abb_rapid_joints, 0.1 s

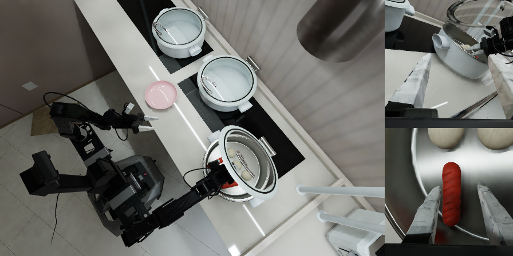R joints -6 135 -128 45 15 17, 544 -342 94, 59 20 -78, -18 -91 -36, 47. L joints -40 117 -45 -80 -2 -33, 400 6 186, 76 -64 12, -60 -61 52, 67. Camera 371 -336 1009, 19 24 -95, 79 -61 0
T_ROB_R: MoveAbsJ [-6.5,134.8,-127.8,45.4,14.8,16.8], vmax, fine, tool0;
T_ROB_R: g_MoveTo 46.7;
T_ROB_L: MoveAbsJ [-39.5,117.1,-44.8,-80.4,-1.8,-32.6], vmax, fine, tool0;
T_ROB_L: g_MoveTo 67.2;

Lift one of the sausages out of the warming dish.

T_ROB_R: MoveAbsJ [-6.0,135.4,-129.5,47.3,15.3,18.4], vmax, fine, tool0;
T_ROB_R: g_MoveTo 45.5;
T_ROB_L: g_MoveTo 66.5;
